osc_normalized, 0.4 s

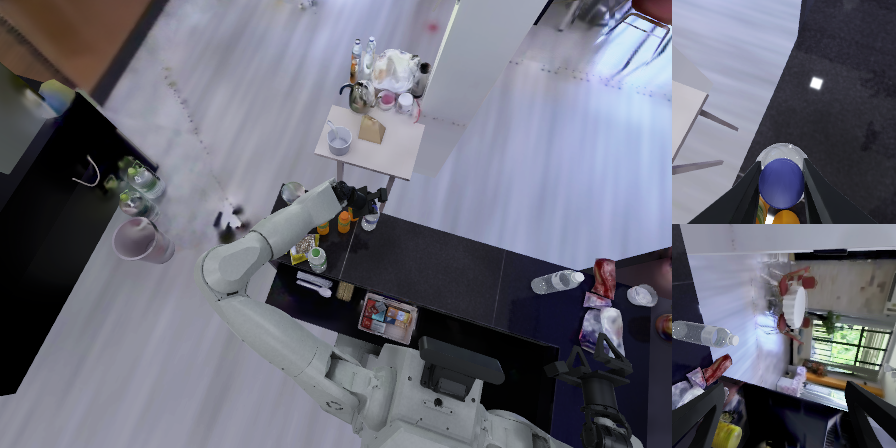R 274 -319 484, 94 0 -35, 35 0 94, 90. L 563 263 203, 22 -60 -77, -94 -34 0, 30. Camera 117 264 1340, 29 9 -95, 30 -95 0

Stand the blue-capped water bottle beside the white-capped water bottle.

[0.000, 0.000, 0.000, 0.000, 0.000, 0.000, -0.98, 0.016, -0.352, 0.005, 0.006, -0.002, -0.001, 1.00]
